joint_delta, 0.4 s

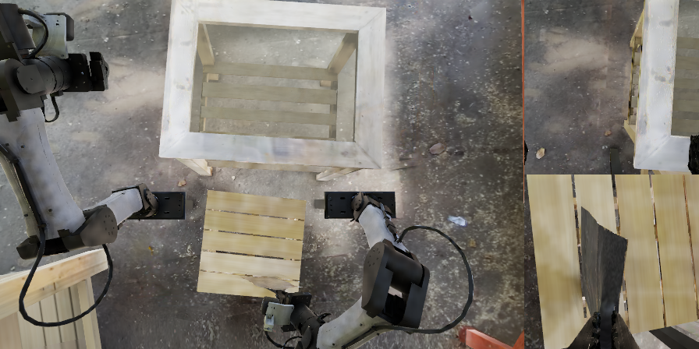R joints 151 114 71 -50 31 71, -251 -70 21, 30 43 -85, 95 -22 22, 8. L joints 12 77 99 -84 6 10, 276 352 315, 48 1 -88, 1 -100 0, 94. Camera 6 9 941, 9 -3 -100, 0 -100 3

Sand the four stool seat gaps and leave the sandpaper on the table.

R500524480548498501492
